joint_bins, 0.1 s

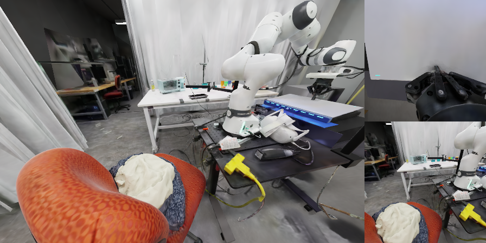R joints -146 45 -35 -85 27 119 -13, 700 89 116, -4 -1 -100, -11 99 -1, 0. Camera -407 -482 373, 14 87 -47, 98 -18 -5

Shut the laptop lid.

128 129 128 128 129 129 129 0
